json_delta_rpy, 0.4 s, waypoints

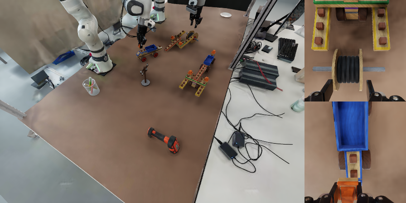R 225 -264 139, -12 -18 -98, 86 -51 -1, 31. L 519 241 161, -1 2 -100, -88 48 2, 55. Camera 821 -1087 765, -29 48 -83, 87 49 -2

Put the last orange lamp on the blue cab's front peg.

{"right": {"position": {"x": 10.6, "y": -2.3, "z": -8.4}, "rotation": {"roll": 0.3, "pitch": -0.5, "yaw": 1.1}, "grip": 0.00}, "left": {"position": {"x": 18.4, "y": 20.5, "z": 3.3}, "rotation": {"roll": -1.1, "pitch": -0.7, "yaw": -0.9}}}
